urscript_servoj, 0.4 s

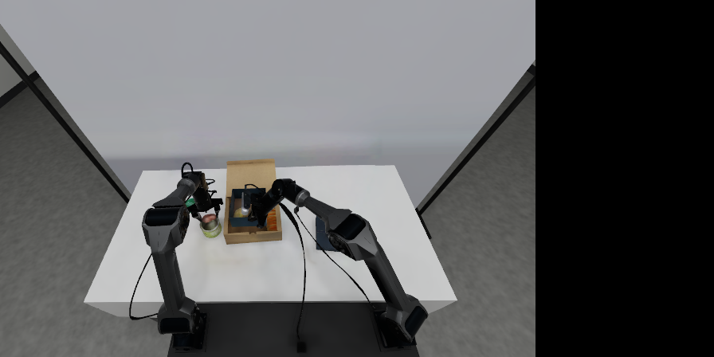R joints 37 139 -117 33 57 -65, 357 134 158, -2 54 -84, -100 -1 1, 2. L joints 1 123 -88 1 63 -18, 396 316 112, -7 -2 -100, -31 95 0, 60. Camera -123 48 966, 64 2 -76, 0 -100 -3
servoj([0.6536, 2.4262, -2.0489, 0.5754, 0.9972, -1.1289]) # right
rq_move(250) # right
servoj([0.0138, 2.1409, -1.5425, 0.0169, 1.0934, -0.3055]) # left
rq_move(101) # left

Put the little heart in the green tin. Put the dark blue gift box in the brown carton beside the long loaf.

servoj([0.6615, 2.4567, -2.1205, 0.5783, 1.0429, -1.1478]) # right
rq_move(255) # right
rq_move(116) # left
